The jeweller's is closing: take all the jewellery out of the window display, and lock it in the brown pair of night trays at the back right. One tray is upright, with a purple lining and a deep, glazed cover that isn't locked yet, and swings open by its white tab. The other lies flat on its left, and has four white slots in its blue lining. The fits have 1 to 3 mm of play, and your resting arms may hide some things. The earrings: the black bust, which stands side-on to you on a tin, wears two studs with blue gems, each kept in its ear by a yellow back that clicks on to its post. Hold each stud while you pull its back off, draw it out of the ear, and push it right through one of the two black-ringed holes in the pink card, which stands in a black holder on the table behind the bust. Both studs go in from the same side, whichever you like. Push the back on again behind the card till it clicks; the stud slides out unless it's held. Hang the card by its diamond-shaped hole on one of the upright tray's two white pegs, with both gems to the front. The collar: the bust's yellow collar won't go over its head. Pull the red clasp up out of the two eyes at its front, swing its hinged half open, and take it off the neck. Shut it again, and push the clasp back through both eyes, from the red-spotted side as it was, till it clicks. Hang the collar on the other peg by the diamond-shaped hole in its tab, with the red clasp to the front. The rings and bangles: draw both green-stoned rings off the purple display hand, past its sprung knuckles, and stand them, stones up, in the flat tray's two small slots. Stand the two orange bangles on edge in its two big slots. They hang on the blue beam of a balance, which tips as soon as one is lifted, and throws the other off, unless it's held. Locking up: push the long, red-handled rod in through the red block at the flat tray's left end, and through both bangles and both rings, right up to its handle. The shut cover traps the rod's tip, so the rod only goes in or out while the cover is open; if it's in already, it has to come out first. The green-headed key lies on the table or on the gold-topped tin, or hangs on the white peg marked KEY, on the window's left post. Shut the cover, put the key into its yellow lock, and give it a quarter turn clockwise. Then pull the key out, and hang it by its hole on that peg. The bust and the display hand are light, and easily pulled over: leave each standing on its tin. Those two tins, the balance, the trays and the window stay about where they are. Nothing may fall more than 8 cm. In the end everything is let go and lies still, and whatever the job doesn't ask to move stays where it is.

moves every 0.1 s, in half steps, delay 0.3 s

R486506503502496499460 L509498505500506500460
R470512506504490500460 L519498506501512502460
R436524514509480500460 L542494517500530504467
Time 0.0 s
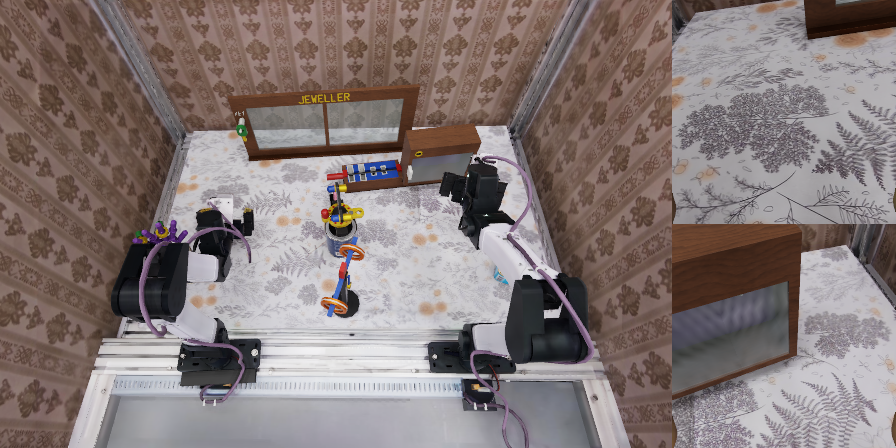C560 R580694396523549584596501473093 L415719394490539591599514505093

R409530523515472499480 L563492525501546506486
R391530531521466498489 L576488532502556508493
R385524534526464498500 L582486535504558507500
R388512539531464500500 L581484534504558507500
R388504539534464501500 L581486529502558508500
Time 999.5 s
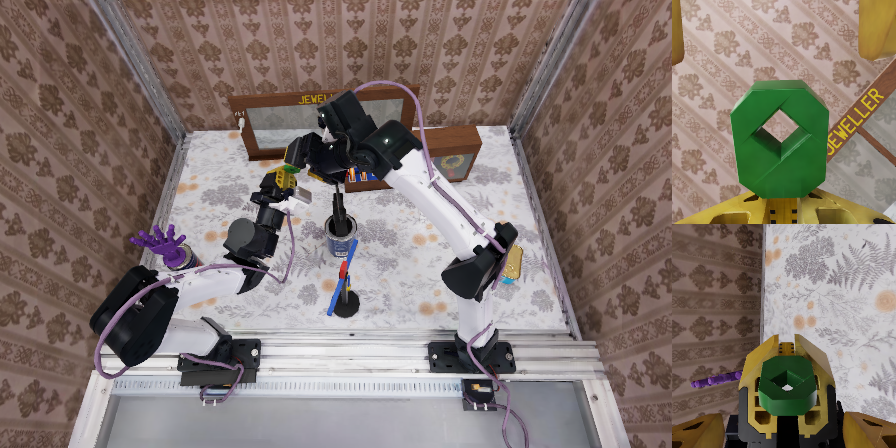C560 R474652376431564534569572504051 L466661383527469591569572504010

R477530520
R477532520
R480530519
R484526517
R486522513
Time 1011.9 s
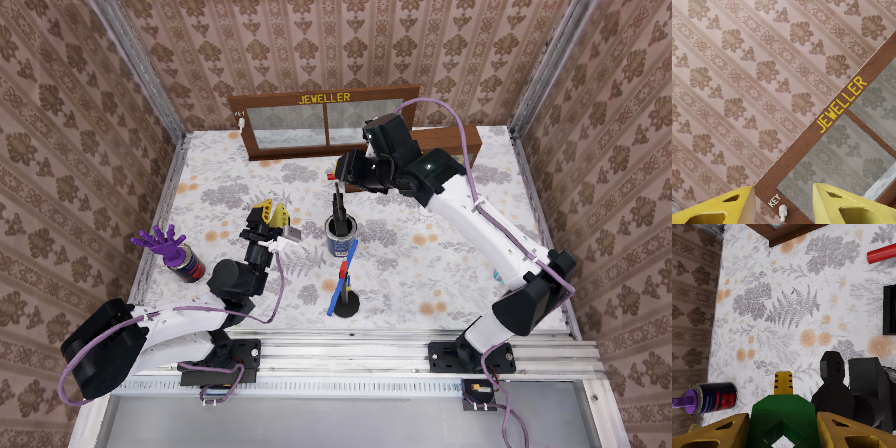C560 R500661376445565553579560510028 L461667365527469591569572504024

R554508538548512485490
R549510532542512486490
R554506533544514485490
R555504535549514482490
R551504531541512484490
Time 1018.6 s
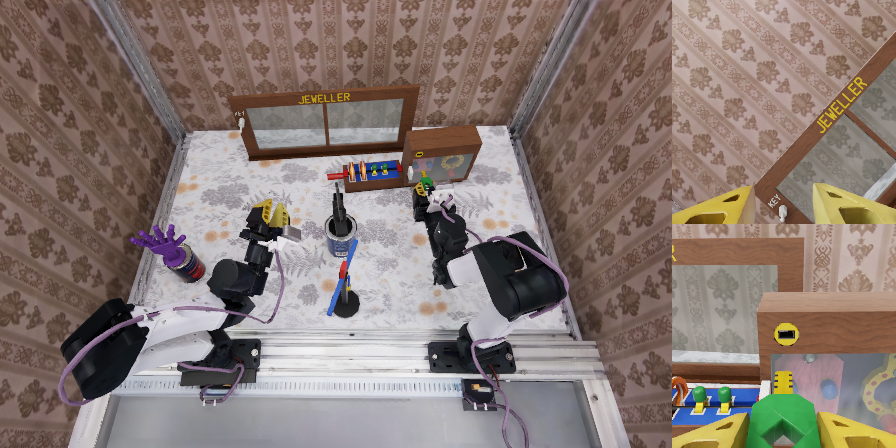C560 R551694395491497600600498509028 L461667365527469591569572504024

R499510521494500501490
R497516517491500500490
R499522516488500499490
R500524518488500499490
R501524515488500499490
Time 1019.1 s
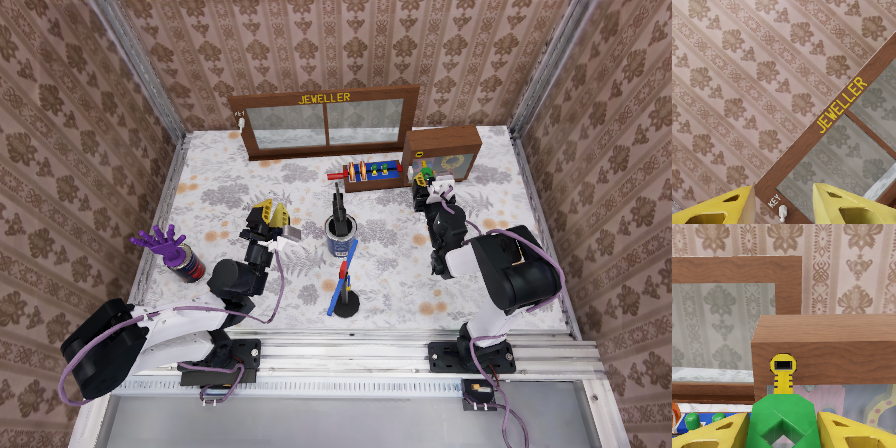C560 R551690400492493599600499508028 L461667365527469591569572504024

R501526515488500499490
R500526513488500499490
R498526510489500501490
R498524505491500500490
R499524503491500500490
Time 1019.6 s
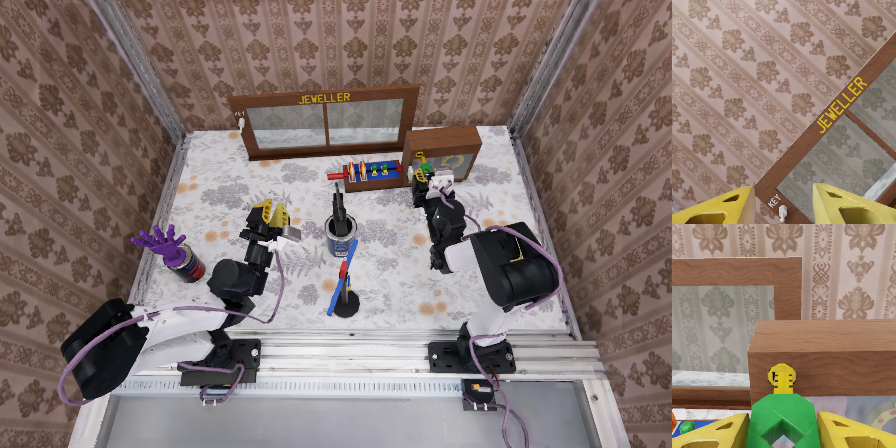C560 R551690403492494599600499508028 L461667365527469591569572504024

R499522503491500500490
R498520501491500500490
R498520501491500500490
R498518501491500500490
R498520501491500500490
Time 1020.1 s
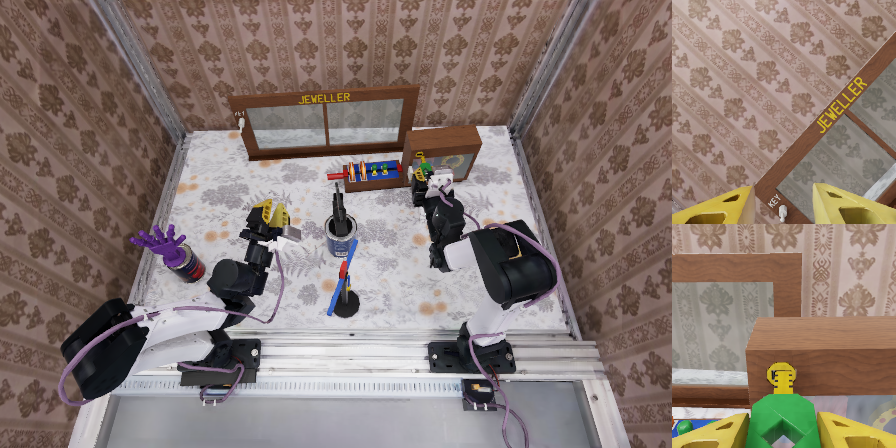C560 R551691404492495600600499508028 L461667365527469591569572504024

R500518500491500500490
R500518500491500500490
R500518500491500500490
R498518501491500500490
R500516500494500501490
R500516500494500501490
R500516500494500501490
R500516500494500501490
R500516500494500501490
R498516501494500501490
R500516500494500501490
R500514500494500501490
R500512500
R500512500494500501490
R500512500
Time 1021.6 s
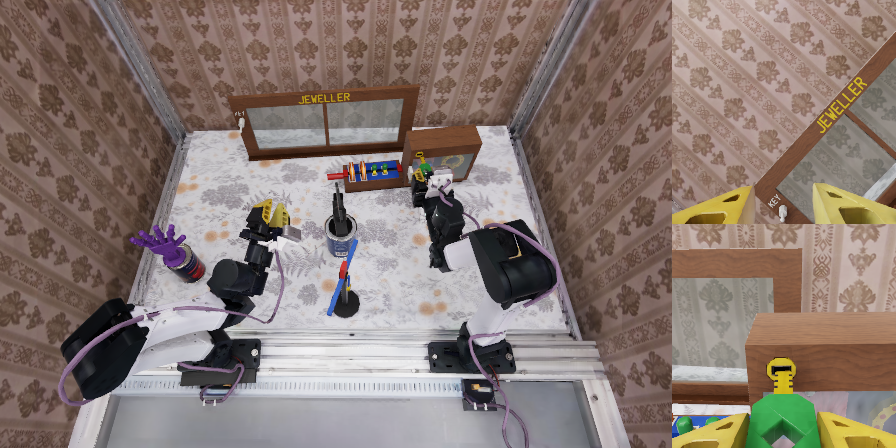C560 R551692404492496600600499508028 L461667365527469591569572504024

R500510500
R500508500
R500510500
R500508500
R500508500
R500508500
R500508500
R500508500
R500508500
R500506500
R500504500
hold
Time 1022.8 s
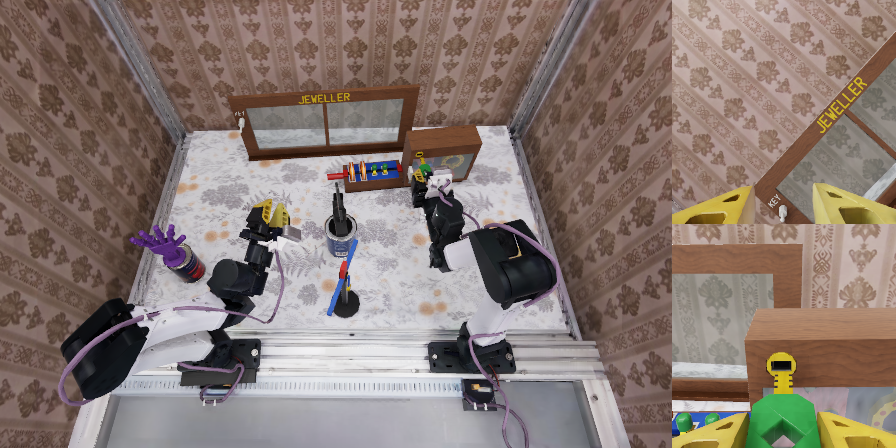C560 R551693404492497600600498508028 L461667365527469591569572504024

hold
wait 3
R499498503
R498498505
R497500508
R496504511
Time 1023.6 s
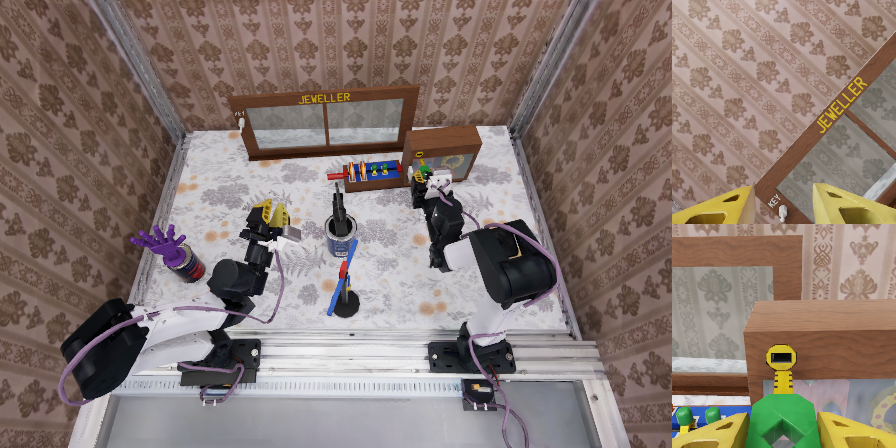C560 R551694404492499600600499508028 L461667365527469591569572504024

R497508508
R498508505
R499504503
R499504503
R499504503
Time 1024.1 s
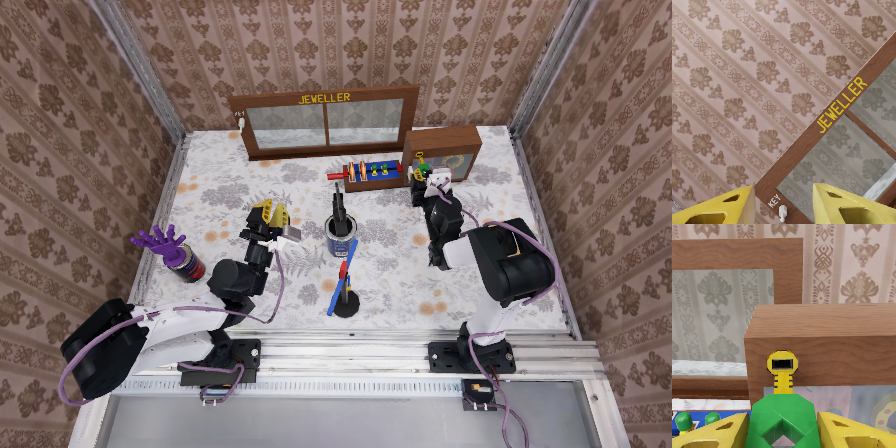C560 R551693405492498600600499508028 L461667365527469591569572504024

R499504503
R499504503
R499504503
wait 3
R500498504
R500498509
R499498507
R500498504
hold
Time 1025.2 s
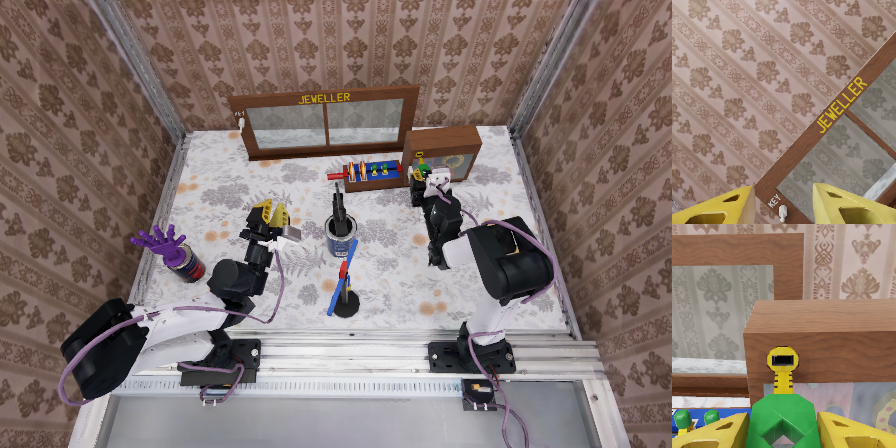C560 R551694406492499600600499508028 L461667365527469591569572504024

hold
R502498504
R502498508
R501500506
hold
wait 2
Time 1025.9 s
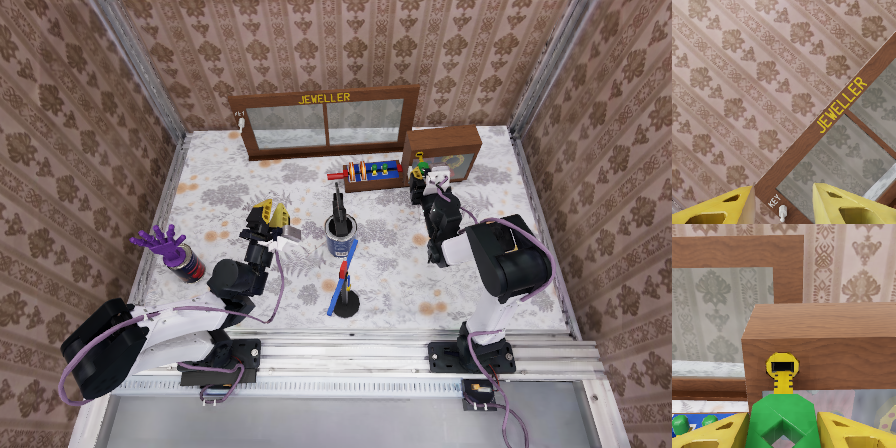C560 R551694407492498600600499508028 L461667365527469591569572504024

hold
R497500499
R497502499
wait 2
R497496499
R497496499
R497496499
R497496499
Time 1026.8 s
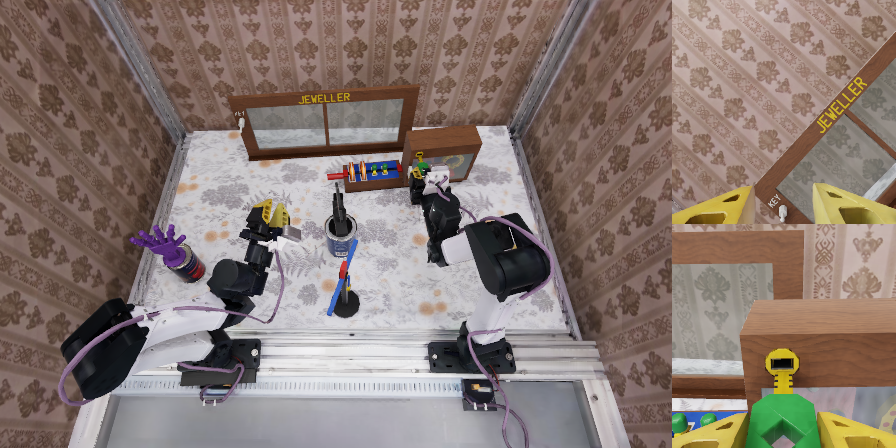C560 R551695407492499600600499508028 L461667365527469591569572504024

R497496499
R497496499
R499496498
R502496499
hold
hold
hold
R497496499
R496496497502498499490
R496496497
R497496499
hold
hold
R497498499
R497498499
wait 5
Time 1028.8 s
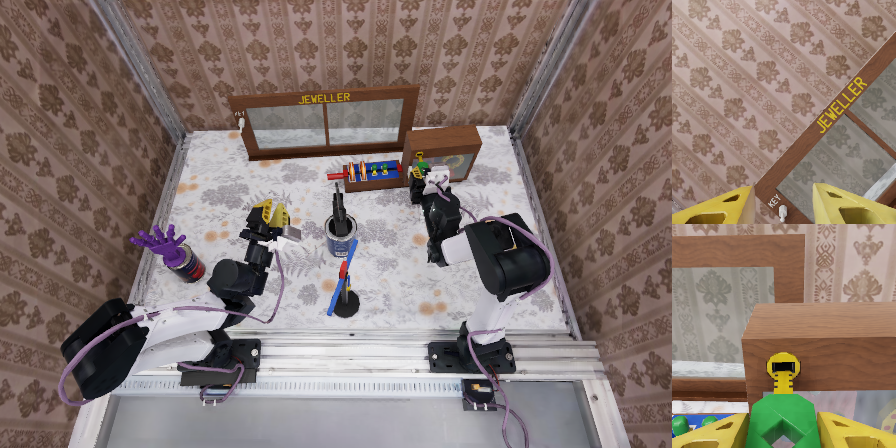C560 R550694407491498600600499509028 L461667365527469591569572504024

R501500502
R502500504
R502498504
R501500506
R501500506
R502500508
R503502510
R503502510
R503504510
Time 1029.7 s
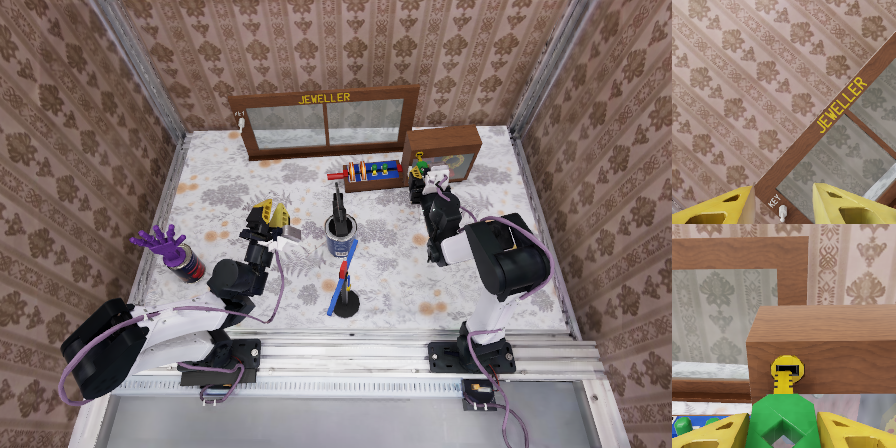C560 R550694407490498600600499510028 L461667365527469591569572504024

R500500500
R500500500500500500490
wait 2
R499500494
R497500486
R498502470
R504502458
R503500456
R503488461
R503486465
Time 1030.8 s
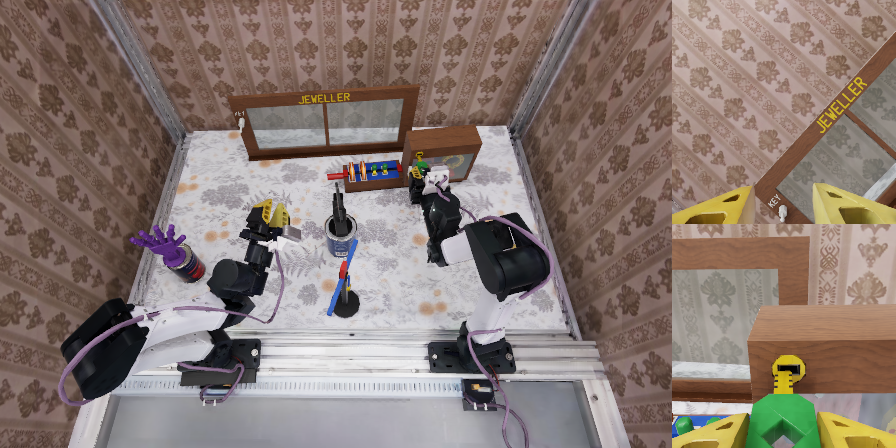C560 R550695406490498599599499510028 L461667365527469591569572504024

R504490467
R505492469
R506492471
R506492471
R506494471
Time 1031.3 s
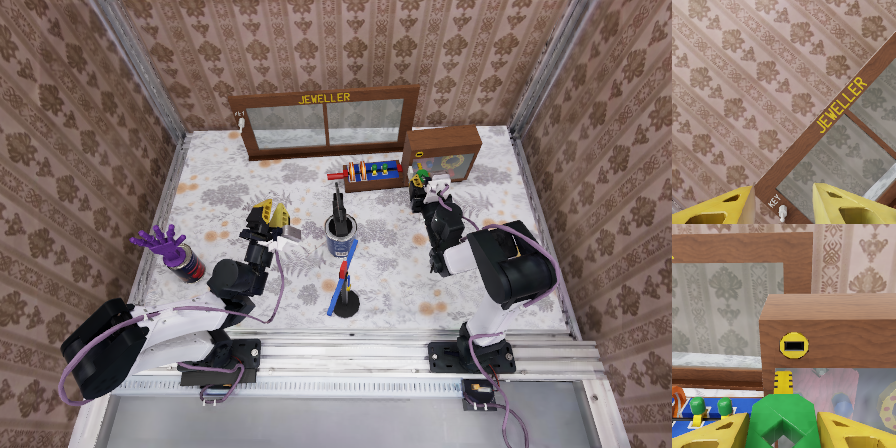C560 R549695401489498599599499511028 L461667365527469591569572504024

R507494474
R508494480
R511494486
R510496488
R510496488
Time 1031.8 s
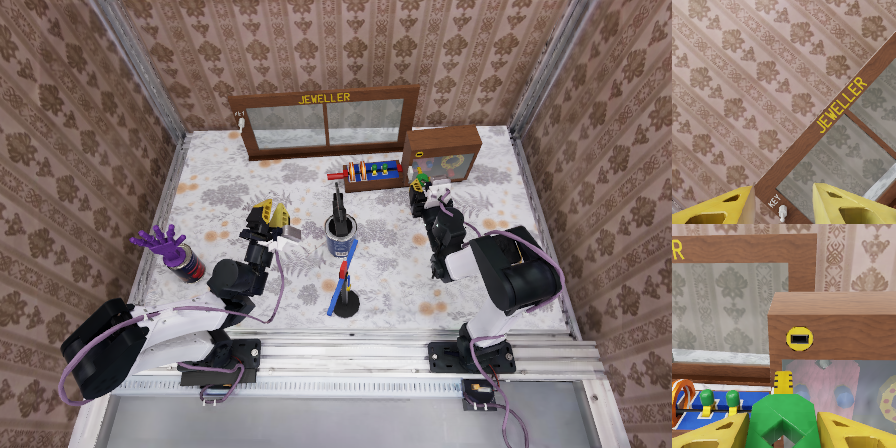C560 R549695398487498599599499513028 L461667365527469591569572504024

R510496488
R510498488
R510498488
R510498488
R510498488
R510498488
R508496489
R504496494
R503500496
R503500496
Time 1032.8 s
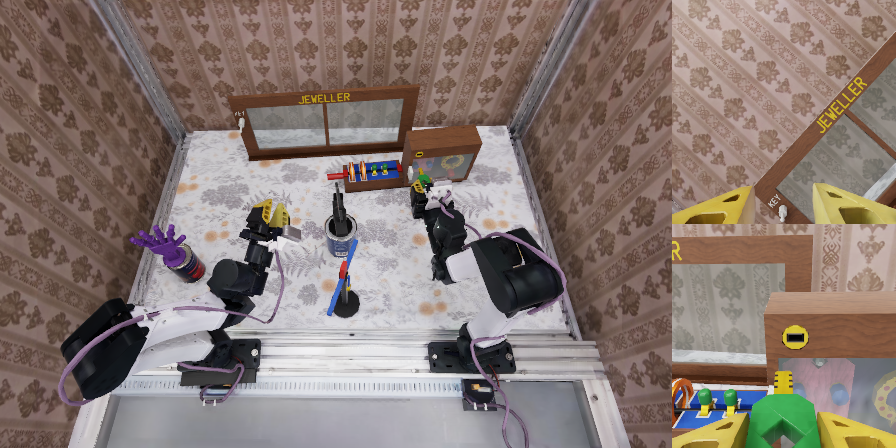C560 R550694397489498599599499511028 L461667365527469591569572504024

R503500496
R503502496
R503502496
R503500496
R503502496
R503500496
R503502496
R503502496
R503502496
R503502496
R503502496
hold
R503498501
R503498505
R504498513
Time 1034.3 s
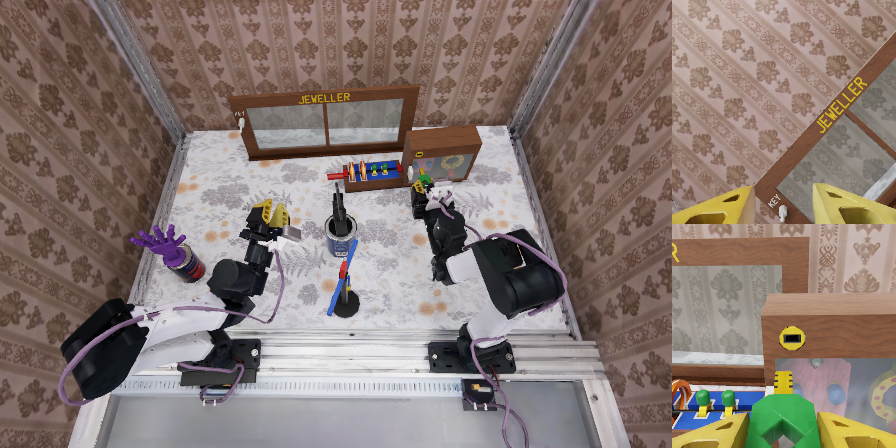C560 R550694396490498599599499510028 L461667365527469591569572504024

R506500522
R503500530500502500490
R502500535
R502502535
R505508533496502500490
R505510533
R505512533495502498490
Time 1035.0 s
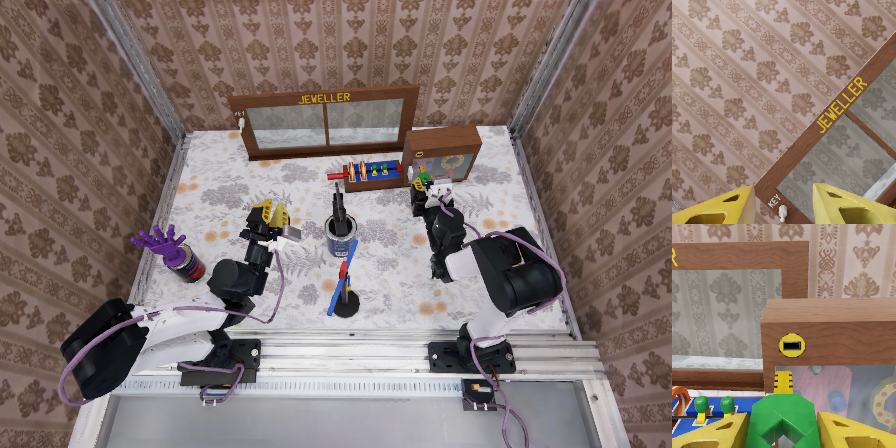C560 R550693398490497599599499510028 L461667365527469591569572504024

R504520531492500497490
R505524529490500498490
R503524525490500498490
R502524521490500498490
R501524520490498498490
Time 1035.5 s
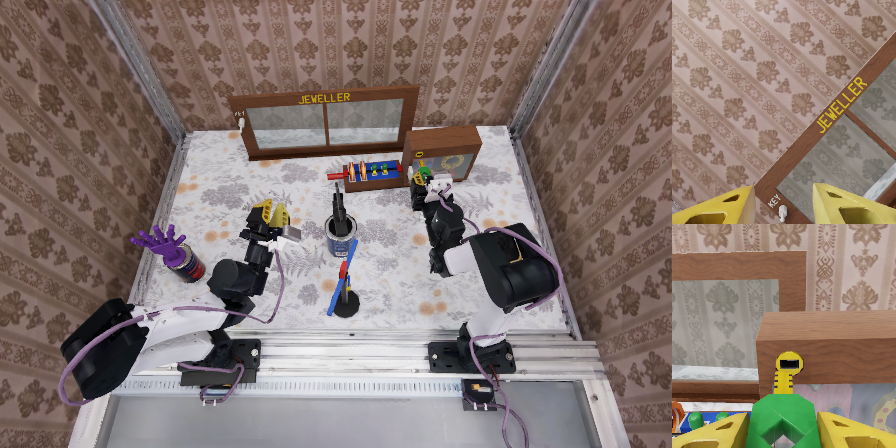C560 R550692401491495599600500509028 L461667365527469591569572504024

R501524520490498498490
R500524518490498498490
R500522518492498497490
R500522518492498497490
R500522518492498497490
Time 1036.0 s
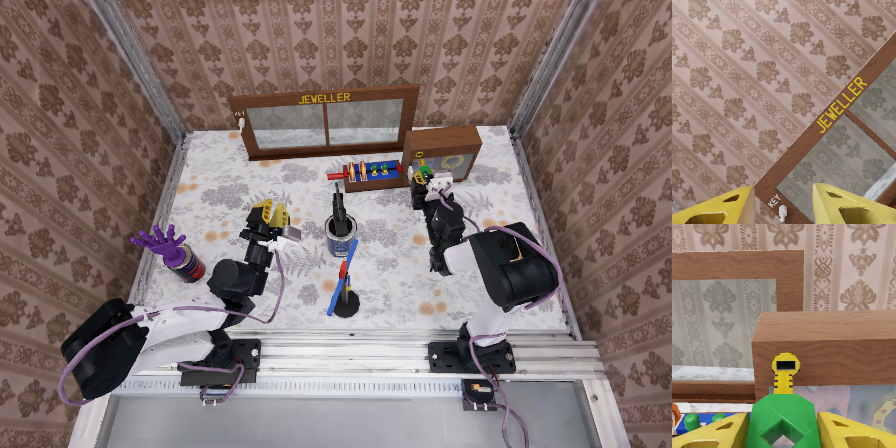C560 R551692402492495600600500508028 L461667365527469591569572504024

R500522518492498497490
R500522518492498497490
R500520513493498499490
R499514507
R497506504
R496502502
R496502502
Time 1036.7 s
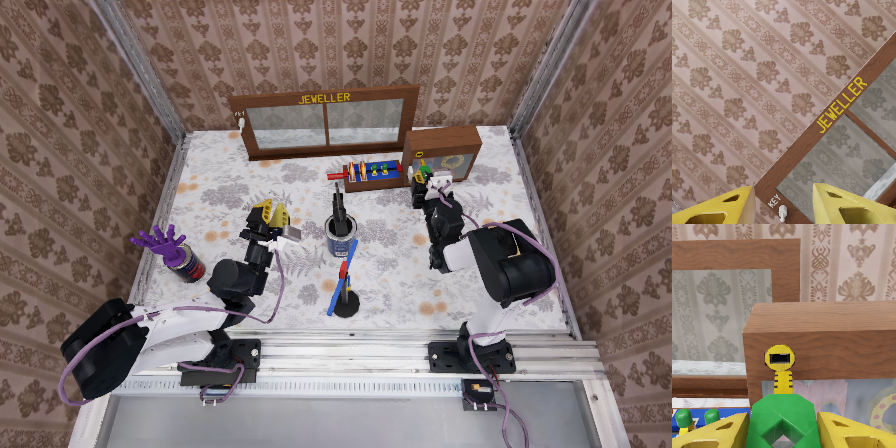C560 R551694403492498600600499508028 L461667365527469591569572504024

R496502502
R496500502
R496500502
R496500502
R496500502
R496500502
R496500502
R496500502
R496500502
R496500502
R496500502
R497500504
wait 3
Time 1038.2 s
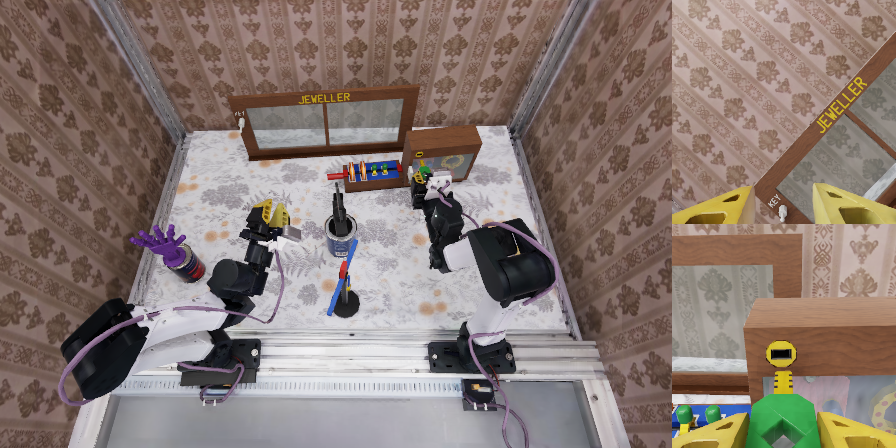C560 R551694404492498600600499508028 L461667365527469591569572504024

hold
hold
hold
hold
R499500503
R498500505
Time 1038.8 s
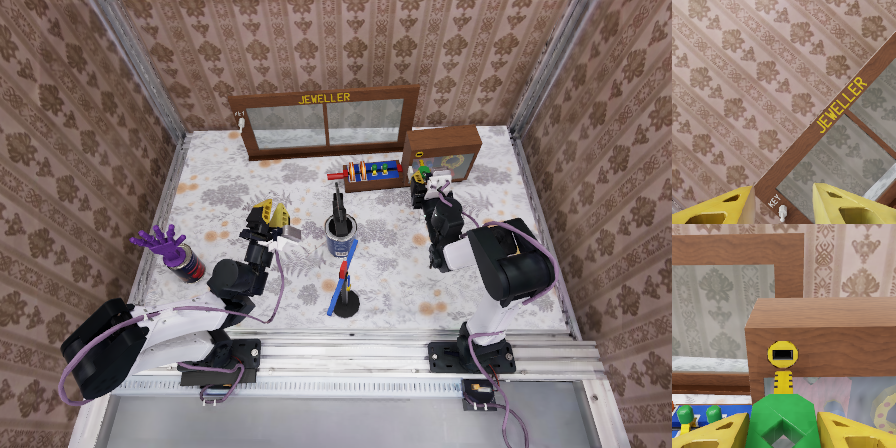C560 R551694404491499600600499509028 L461667365527469591569572504024

R500502509
R500502509
R501502506
hold
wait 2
R497498504
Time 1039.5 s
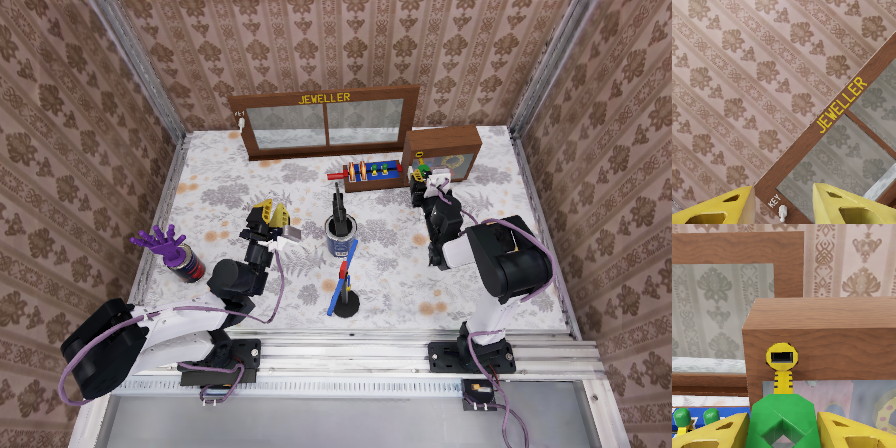C560 R551695405491499600600499509028 L461667365527469591569572504024

R497496508
R498496505
R499500503
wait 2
R499504503
R499504507
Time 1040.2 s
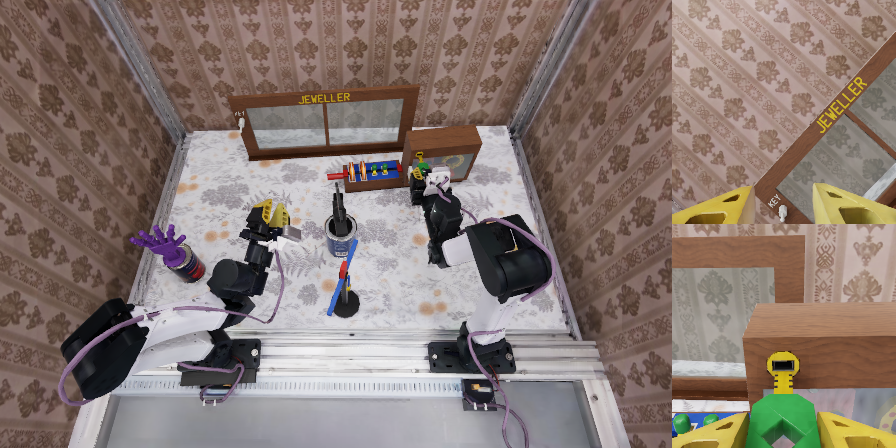C560 R551694406491498600600499509028 L461667365527469591569572504024

R499502507
R500500504
hold
hold
hold
R500498500
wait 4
R500496500
hold
R502496499
R500496500
R500496500
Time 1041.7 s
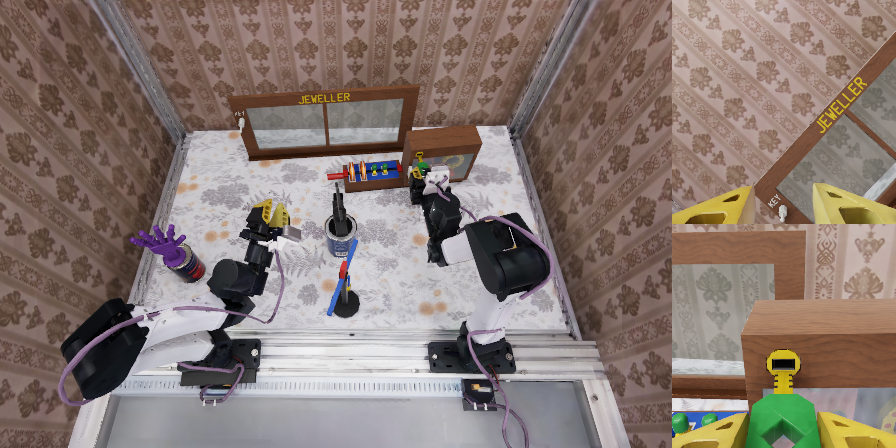C560 R551695408491499600600499509028 L461667365527469591569572504024

R500496500
R500496500
R500496500
R500496500
R501496497
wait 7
R502496499
R502496499
R499496498
R499496498
R499496498
R499494498
R499494498
R499494498
R499494498
R499492498
R499492498
R499494498
R499492498
R499492498
R499492498
R499492498
R499492498
R499492498
R499492498
R499492498
R499494498
R499492498
R499492498
R499492498
R499494498
R499494498
R499494498
R499494498
R499494498
R500496500
R498496501
R499498503
R498498505
R498496505
R499496507
R497496508
R498496510
R498498510
R498500510
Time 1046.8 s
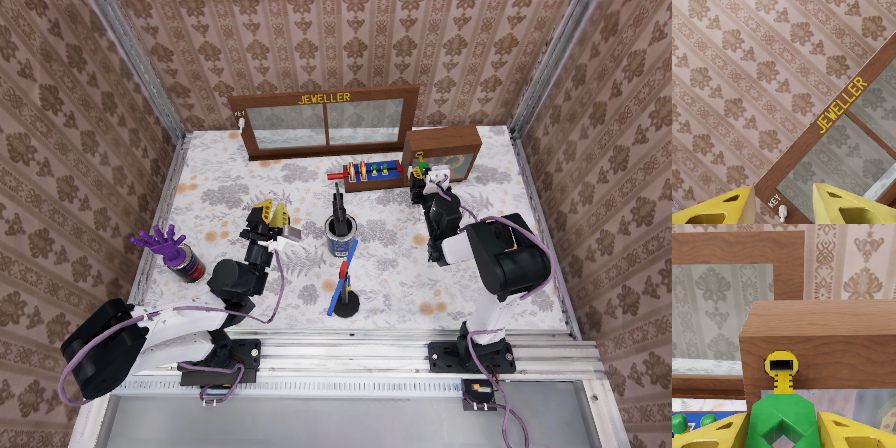C560 R551695408491499600600499509028 L461667365527469591569572504024

R499502507
R499504507
R499504507
R499504507
R499504507
